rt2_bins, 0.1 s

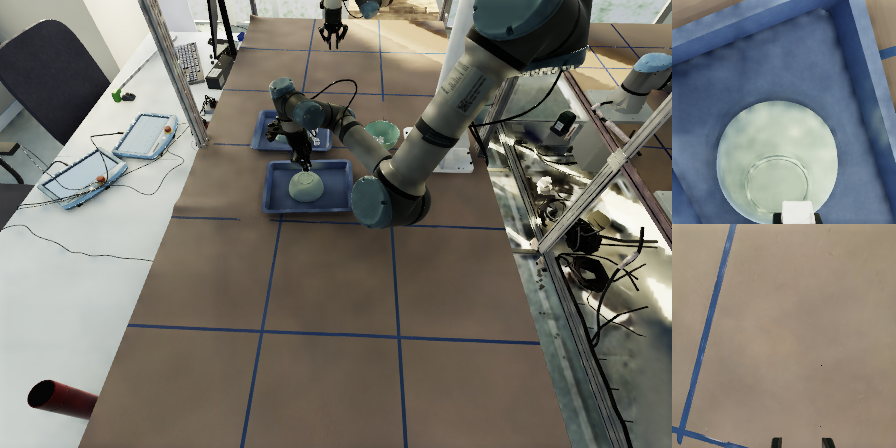R 448 -506 177, 0 0 -100, -97 -25 0, 30. L 518 225 112, -18 5 -98, -30 -96 1, 22. Camera 382 1126 999, 2 -59 -81, -100 -3 0

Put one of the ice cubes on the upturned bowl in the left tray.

0 128 128 128 128 128 128 168 128 127 128 128 128 127 255
